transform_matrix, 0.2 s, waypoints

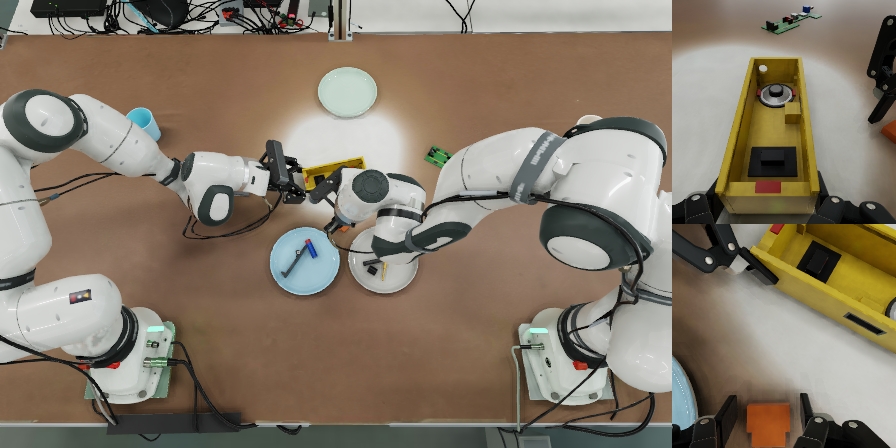R 312 16 16, 18 18 -97, 70 -72 0, 56. L 429 100 19, 18 -78 -60, -98 -22 -1, 71. Camera -91 17 1055, 35 1 -94, 0 -100 -1
right matrix: 0.693 0.697 0.185 0.312 0.672 -0.717 0.183 0.016 0.260 -0.002 -0.966 0.016; gripper: 0.056
left matrix: 0.124 -0.976 0.177 0.429 -0.582 -0.216 -0.784 0.100 0.803 -0.006 -0.595 0.019; gripper: 0.071

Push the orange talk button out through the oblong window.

right matrix: 0.694 0.697 0.182 0.311 0.673 -0.717 0.178 0.013 0.255 -0.001 -0.967 0.016
left matrix: 0.122 -0.979 0.166 0.425 -0.590 -0.206 -0.780 0.099 0.798 -0.003 -0.603 0.010; gripper: 0.031
